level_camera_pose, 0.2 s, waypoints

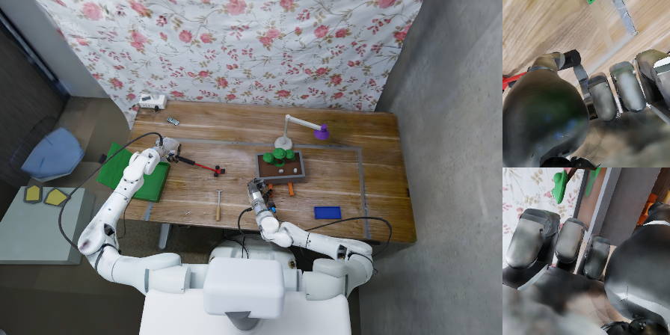R 46 1327 585, 40 63 67, 77 17 -61, 73, tips 22 -118 250, 21 -207 249, 29 -143 144, 51 -139 138, 63 -148 117. L -370 1264 704, -4 100 0, 0 0 100, 16, tips -41 156 227, -40 183 227, -14 157 133, 6 159 130, 24 168 117. Camera 1392, -1 89 46, 100 1 0
R511832396540563567577517439073t500500500i500500500m500500500r500500500l500500500 L408816426496600500500500600016t500500500i500500500m500500500r500500500l500500500

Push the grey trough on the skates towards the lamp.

R517832396541562567577516438075 L408816426497600500500500600000t500499500
